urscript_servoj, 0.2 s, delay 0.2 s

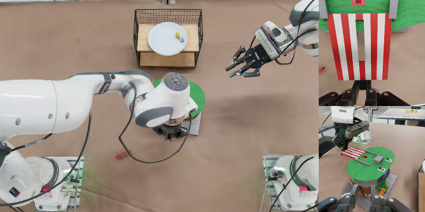R joints 16 -7 -4 -140 61 105 -131, 364 -229 280, -27 82 -50, 95 32 1, 23. L joints -42 9 -29 -122 -11 123 -53, 126 14 185, -24 6 -97, -20 -98 -1, 12. Camera -41 28 1065, 32 2 -95, -1 -100 -3
servoj([0.2758, -0.1267, -0.0702, -2.4399, 1.0690, 1.8323, -2.2919]) # right
rq_move(184) # right
servoj([-0.7347, 0.1541, -0.5139, -2.1373, -0.1864, 2.1501, -0.9263]) # left
rq_move(217) # left

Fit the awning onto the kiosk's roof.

rq_move(182) # right
servoj([-0.7218, 0.1791, -0.5070, -2.1057, -0.1658, 2.1363, -0.9194]) # left
rq_move(255) # left
